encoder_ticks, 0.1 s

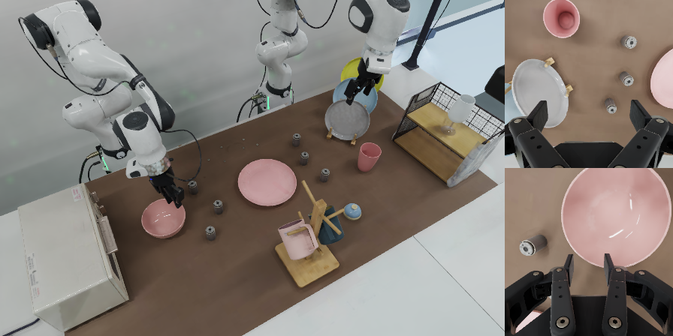R joints 6 -14 3 -143 4 139 73, 480 -312 124, 18 6 -98, -88 -43 -19, 40. L joints -5 -3 -2 -96 -4 90 -11, 528 376 319, -8 -6 -100, 14 -99 5, 87. Camera 1169 -395 1100, -55 31 -78, 49 87 0
2119,1892,2085,423,2096,3632,2873,40,1995,2019,2024,953,2005,3076,1924,87

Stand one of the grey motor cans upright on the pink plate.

2129,1990,2092,533,2074,3586,2841,62,1995,2019,2024,953,2005,3076,1924,88
